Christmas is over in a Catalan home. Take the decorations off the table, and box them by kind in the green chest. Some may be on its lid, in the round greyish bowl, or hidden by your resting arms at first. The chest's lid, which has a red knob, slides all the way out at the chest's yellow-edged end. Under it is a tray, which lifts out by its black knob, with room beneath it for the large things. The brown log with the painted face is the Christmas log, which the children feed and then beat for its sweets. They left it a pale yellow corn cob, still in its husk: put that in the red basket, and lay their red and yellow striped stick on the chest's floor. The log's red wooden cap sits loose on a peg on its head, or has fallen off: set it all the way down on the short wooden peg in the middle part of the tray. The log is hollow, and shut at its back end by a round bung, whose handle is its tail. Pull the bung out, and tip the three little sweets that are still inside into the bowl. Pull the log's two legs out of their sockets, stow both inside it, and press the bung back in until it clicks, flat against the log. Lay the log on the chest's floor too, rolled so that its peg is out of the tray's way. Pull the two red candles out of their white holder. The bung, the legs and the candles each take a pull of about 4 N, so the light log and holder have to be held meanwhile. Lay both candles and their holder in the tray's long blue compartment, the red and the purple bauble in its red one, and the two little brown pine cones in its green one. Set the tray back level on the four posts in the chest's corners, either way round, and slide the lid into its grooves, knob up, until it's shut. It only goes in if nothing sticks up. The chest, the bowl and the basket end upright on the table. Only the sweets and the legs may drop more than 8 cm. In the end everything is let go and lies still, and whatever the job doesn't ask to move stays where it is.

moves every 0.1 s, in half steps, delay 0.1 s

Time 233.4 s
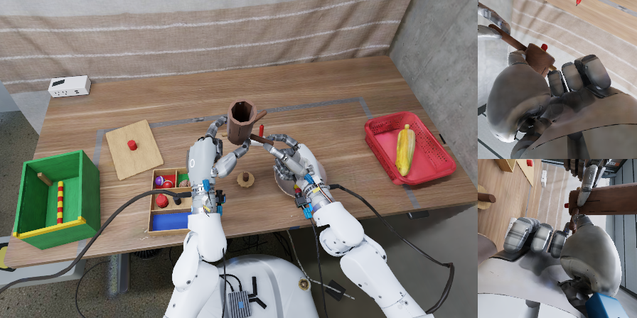C557 R520649360407480530482454413010e605660232 L502645363563529572434471569057e459663217

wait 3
R503502496
R507502495
R516502493
R518504491
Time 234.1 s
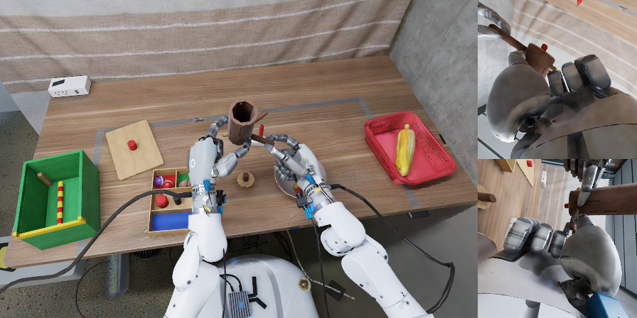C557 R520649359406480529483455413010e606659232 L502645363563529572434471570057e459663217

R518504493 L493502503
R517504495 L491500502
R517500495 L496500501
R517500495
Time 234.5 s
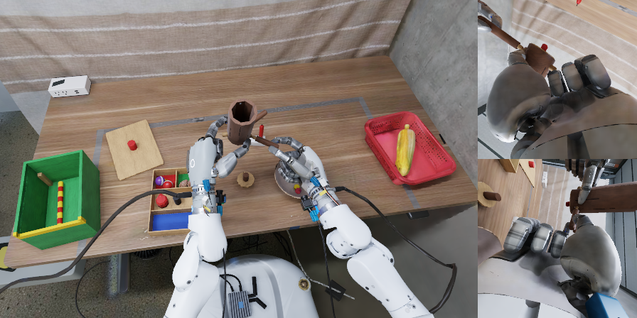C557 R523650358406481529483454413010e608658230 L502645363563529572434471569057e459663217

R519500497
R514500501 L504500499
R508498501 L504500499
R504498503
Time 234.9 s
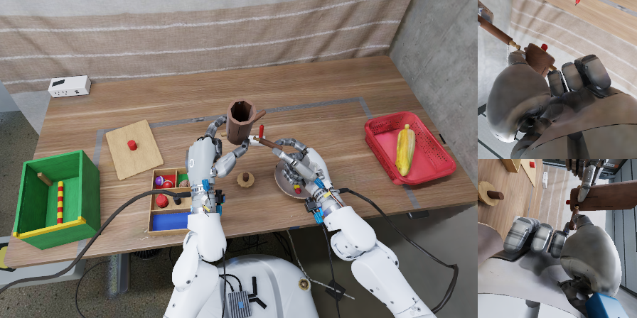C557 R525650357406481528483454413010e609657228 L501645363562529572434471569057e459663217

R504498503
R504498503
R504498503
R504498503
R504498503
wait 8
R515500505503498494493 L501512504497502506490
R530498512507494487493 L504526509493502513490
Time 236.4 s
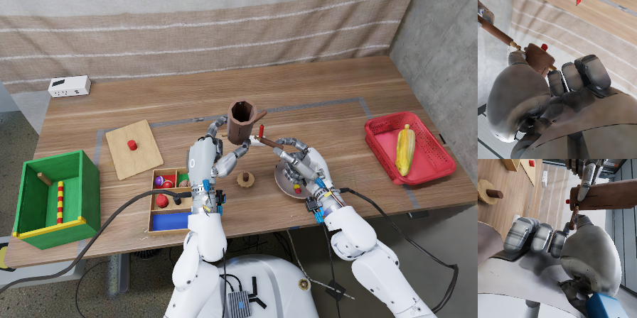C557 R526650358406481529483455413010e610657229 L502645363563530572434471569057e459663218

R551498522510490478493 L505544517488502520490
R566498529513488472493 L508554520485502526490
R554500524510494478493 L505540515488502518490
R550500526513492476493 L507542516488502520490
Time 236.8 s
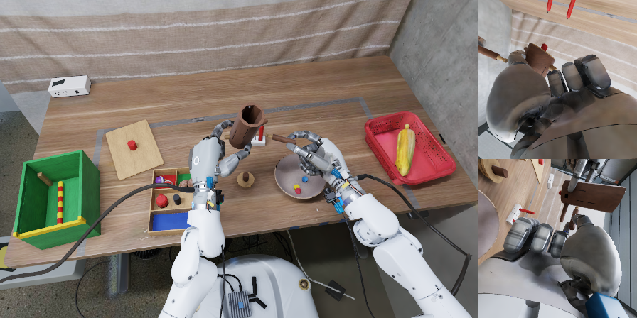C557 R535649361403492521483463409010e619653233 L503654366559544568440468573057e457663220

R551500524514486470493 L508558522485502528490
R555496533517488464493 L510566524482502531490
R545494531519488465493 L510564524482504531490
R540494528518486467493 L512564525480504531490
